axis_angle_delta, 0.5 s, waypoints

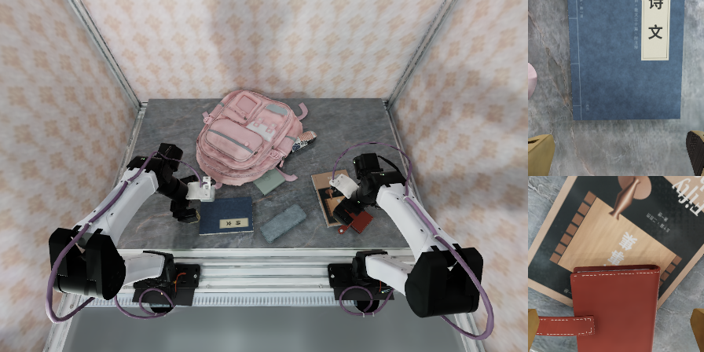R 209 -289 71, 17 1 -98, 70 -70 12, 97. L 205 212 97, 1 -34 -94, -100 -6 1, 84. Camera -114 0 849, 49 0 -87, -1 -100 0

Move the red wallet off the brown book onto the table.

right position: 0.2 -0.2 -4.2; rotation: -0.06 1.00 -0.05 10.5
left position: 0.0 0.0 0.0; rotation: 0.70 -0.67 -0.25 0.2; gripper: 8.4
